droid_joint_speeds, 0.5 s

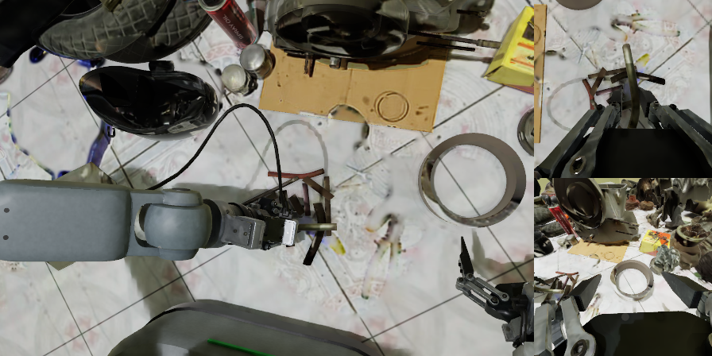R joints -120 53 45 113 31 -3 -11, 299 -343 222, 78 21 -59, 26 -97 0, 101. L joints 11 -56 83 -97 -39 30 5, 249 -28 72, 0 -44 -90, -100 0 0, 26. Camera 334 -150 864, 0 24 -97, 14 -96 -24

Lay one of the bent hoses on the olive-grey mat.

[0.18, -0.04, -0.21, 0.13, -0.05, -0.45, 0.20, 0.10, 0.01, 0.53, 0.07, -0.24, 0.06, -0.21, -0.08, 1.00]
